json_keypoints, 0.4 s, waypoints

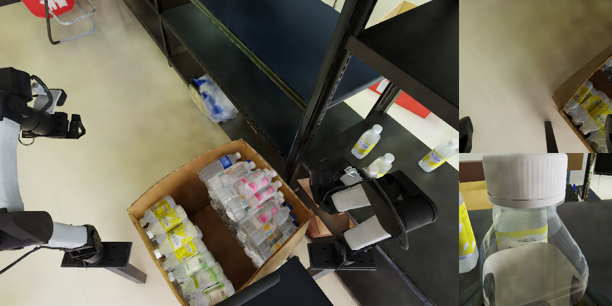R 236 -492 93, 41 -91 -8, -91 -41 -3, 54. L 274 446 304, 46 1 -89, 0 -100 -2, 98. Camera -194 -25 914, 54 0 -84, 1 -100 1
{"right": {"points": [187.1, -382.7, 102.6, 269.5, -477.0, 94.3, 202.2, -506.9, 92.2]}, "left": {"points": [219.3, 444.5, 411.0, 273.7, 387.1, 303.1, 274.2, 505.3, 305.2]}}

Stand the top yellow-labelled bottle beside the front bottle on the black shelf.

{"right": {"points": [184.1, -383.2, 99.1, 284.5, -468.5, 86.9, 183.1, -515.0, 87.3]}, "left": {"points": [219.3, 444.5, 411.1, 273.8, 387.1, 303.2, 274.3, 505.3, 305.4]}}
